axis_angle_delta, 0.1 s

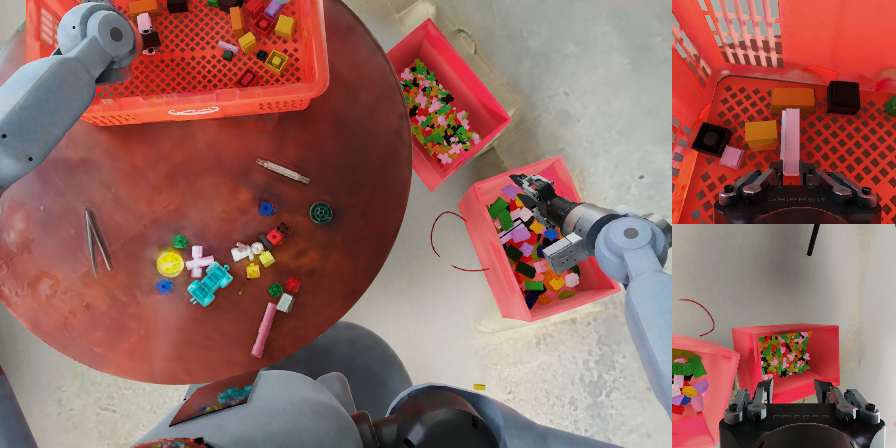R 297 -551 507, 59 11 -80, 75 28 60, 45. L 737 49 588, 45 -4 -89, -9 -100 0, 18. Camera 141 -142 1561, 17 -5 -98, -28 -96 0

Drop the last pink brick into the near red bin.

right position: 2.0 3.9 5.8; rotation: 0.22 -0.70 0.68 5.9; gripper: 4.6
left position: -0.1 0.1 3.1; rotation: -0.55 -0.27 -0.79 1.8; gripper: 0.0
